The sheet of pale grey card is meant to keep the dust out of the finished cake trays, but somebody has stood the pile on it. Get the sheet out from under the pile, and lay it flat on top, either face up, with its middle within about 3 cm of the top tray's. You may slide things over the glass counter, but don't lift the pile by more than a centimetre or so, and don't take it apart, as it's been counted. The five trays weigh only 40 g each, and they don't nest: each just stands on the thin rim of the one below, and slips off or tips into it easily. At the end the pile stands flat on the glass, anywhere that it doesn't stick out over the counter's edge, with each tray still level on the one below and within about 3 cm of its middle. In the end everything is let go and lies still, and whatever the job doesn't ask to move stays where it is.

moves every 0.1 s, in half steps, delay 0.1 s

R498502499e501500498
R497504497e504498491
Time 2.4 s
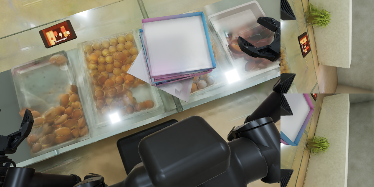C580 R595668345434526570573499569103e603695240 L392672272506527596600497495103e456698193

R494510493499498497500e511498479
R491518490e516494468
R487522486497498497500e521492457
R483526480e525488447
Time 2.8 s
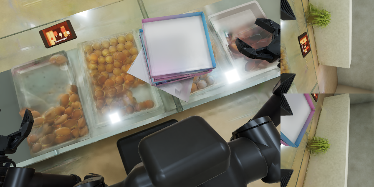C580 R593670344433527570572499569103e605695235 L392672272506527596600497495103e456698193

R480528474496496498500e530482441
R478532469494496499500e532476435
R477534468491498501500e536470431
R473534462490498504500e538462427
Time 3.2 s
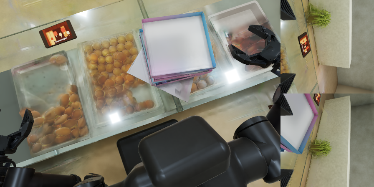C580 R589674339432527568571501571103e610691223 L392672272506527596600497495103e456698193

R472534458489500506500e537456422
R474536454486502507500e537446422
R473534451483504510500e538438425
R477534451479506513500e539430428
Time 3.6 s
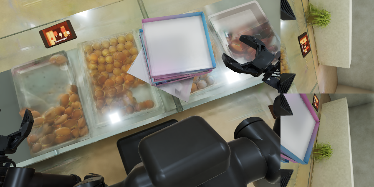C580 R582679331431527567571511569103e618681208 L392672272506527596600497495103e456698193

R481536448475508513500e537424433
R487538449472512514500e536416437
R491536449470516515500e531410442
R499542447465520516500e528406449
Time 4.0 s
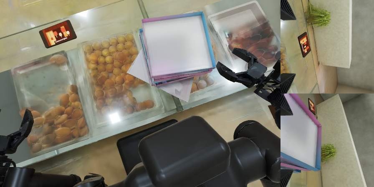C580 R579684322433530568574531559103e625666195 L392672272506527596600497495103e456698193

R505546448461522514500e525404456
R510550446458524512500e523404466
R513552445459524511500e520404474
R519554441457526510500e518406479
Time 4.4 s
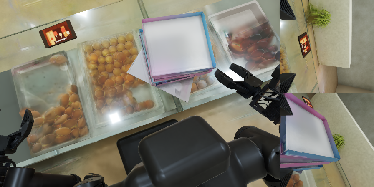C580 R580692313441541570578553534103e630648187 L392672272506527596600497495103e456698193

R522558438456526507500e514410487
R523556436456524505500e511416494
R521552435457524504500e510424498
R521548435461522501500e506430501
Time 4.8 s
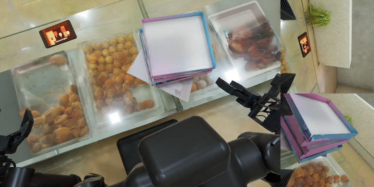C580 R585702302452559565577564500103e632631184 L392672272506527596600497495103e456698193

R518542438464518502500e505438504
R517536444469516502500e504450506
R516530452475512498500e504460506
R509520463481508498500e502470505
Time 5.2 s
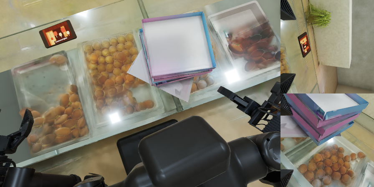C580 R589710290460573556575561474103e633619184 L392672272506527596600497495103e456698193

R503512477489504500500e502482505
R501504492e501494503
hold
hold
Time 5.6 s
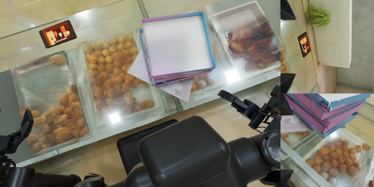C580 R590712287462576552574559468103e633616185 L392672272506527596600497495103e456698193

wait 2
R500504500500502500500e500504500
R501514503500508500500e498518495
R501528507497514501500e495536491
R498540510497520501500e493554491
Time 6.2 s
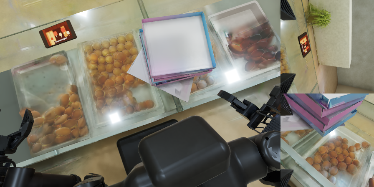C580 R590715287465577552572558463103e632620184 L392672272506527596600497495103e456698193

R493550512497524503500e488566488
R476558505493526506500e483576488
R464562504493526506500e480584491
R446562499490526509500e476588496
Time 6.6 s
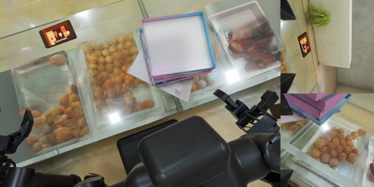C580 R589726288473580555566556450103e630631182 L392672272506527596600497495103e456698193

R431560494486524512500e473590502
R414554492488520512500e472588505
R406544491488516512500e470582509
R401534486486512513500e469574513
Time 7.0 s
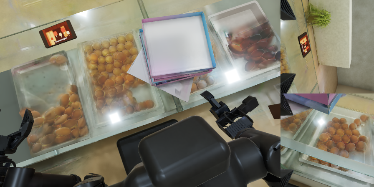C580 R576738286478583551553554434103e625648183 L392672272506527596600497495103e456698193

R408524487486510512500e472566514
R419514487490506509500e477552514
R435506490492502508500e482538512
R458504495496502505500e489522506
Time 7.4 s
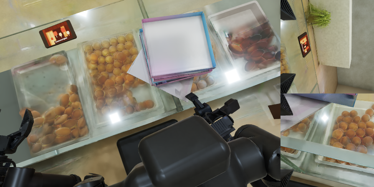C580 R560743282476587544546550426103e620659185 L392672272506527596600497495103e456698193

R484502502e495510502
R494500499
hold
hold
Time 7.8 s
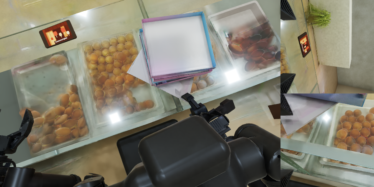C580 R557743282475587543545550426103e619662186 L392672272506527596600497495103e456698193

hold
R500502504
R499504506
R501506509501500503500e523504523
R501506509e529504528
R499506506
R497506507
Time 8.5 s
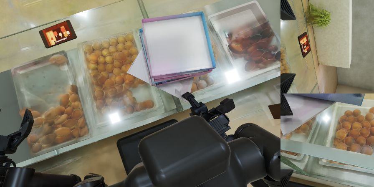C580 R557744283475586543544550425103e622663189 L392672272506527596600497495103e456698193

R499506508
R499504508
R499506506e514506519
R500506504e516504520
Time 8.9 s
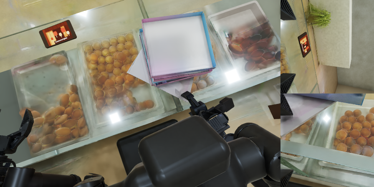C580 R557745285475586543544550425103e622664190 L392672272506527596600497495103e456698193

R497508501
R497508501
R499508502
R500508500
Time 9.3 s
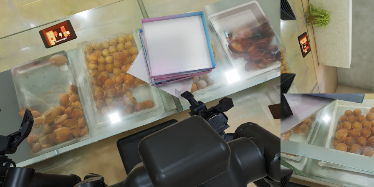C580 R557747285474586544544551426104e624665192 L392672272506527596600497495103e456698193

R500500500
R500500500
hold
hold
